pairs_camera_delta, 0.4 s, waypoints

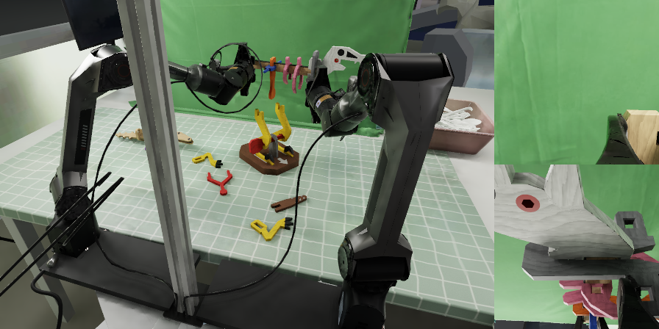R 171 -210 844, -11 -56 82, 2 82 57, 22. L 8 -300 938, 25 -53 81, -3 -84 -54, 24. Camera 531, 0 -84 -54

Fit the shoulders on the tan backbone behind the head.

R: position x=-1 y=+2 z=+1 rotation rx=-1.4 ry=-0.5 rz=+0.1 grip=-22 | L: position x=+2 y=+1 z=-1 rotation rx=-0.1 ry=+0.6 rz=-0.6 grip=-24
